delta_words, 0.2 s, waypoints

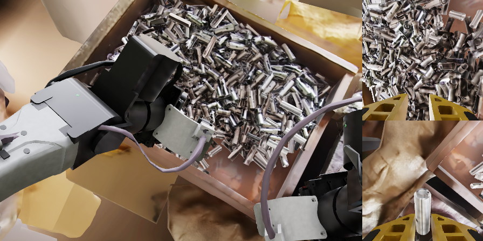R 189 577 76, -7 100 3, -16 -4 99, 14. L -14 580 256, 38 83 41, -45 55 -70, 19. Camera 702, 0 93 37, 100 0 0

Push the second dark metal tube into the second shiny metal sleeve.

R right 1 down 5 near 7 ccw 1 tipright 1 close 14 L right 23 down 2 away 19 tipnear 13 ccw 2 tipleft 5 close 1
